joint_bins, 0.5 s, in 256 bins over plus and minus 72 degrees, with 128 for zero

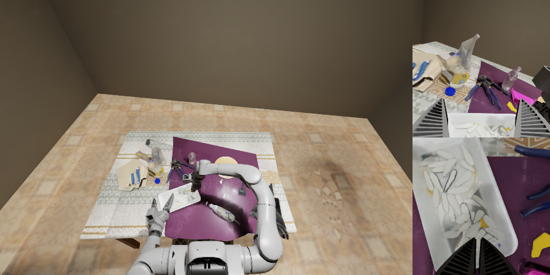R joints 24 -12 -110 -87 64 -55 30, 465 84 43, 0 20 -98, 100 3 0, 7. L joints 141 -18 -9 -167 -17 30 -11, 357 260 183, 93 0 -36, 13 -94 32, 119. Camera -61 26 1289, 64 -3 -77, -1 -100 3

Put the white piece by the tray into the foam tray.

126 130 130 131 129 127 126 7 128 128 128 128 128 128 128 252
